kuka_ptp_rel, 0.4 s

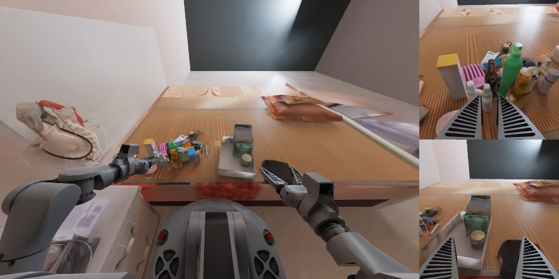R joints -128 3 8 -164 5 -18 6, 336 -257 216, 93 0 -37, 1 -100 1, 119. L joints 80 23 -31 -147 -31 70 -13, 456 324 140, 77 -15 -62, -18 -98 1, 28. Base. Camera 46 27 643, 75 0 -66, 0 -100 0

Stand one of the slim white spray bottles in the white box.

R: GRIP(118.8)
L: PTP_REL {A1 -4.89, A2 3.35, A3 7.87, A4 9.17, A5 -0.06, A6 -5.51, A7 5.07}
L: GRIP(29.2)
